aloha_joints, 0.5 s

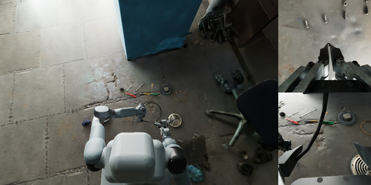R joints -115 72 28 122 11 -13 3, 296 -216 228, 80 11 -59, 14 -99 2, 101. L joints 12 -79 75 -71 49 -20 59, 336 -30 32, 0 1 -100, 17 99 1, 6. Camera 77 -24 1554, 33 0 -94, 0 -100 0
[0.217, -1.387, 1.311, -1.242, 0.848, -0.347, 1.022, 0.05, -2.004, 1.261, 0.483, 2.136, 0.198, -0.231, 0.060, 1.00]

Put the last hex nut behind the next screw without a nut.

[0.266, -1.354, 1.339, -1.355, 0.880, -0.243, 1.062, 0.02, -2.004, 1.261, 0.483, 2.136, 0.198, -0.231, 0.060, 1.00]
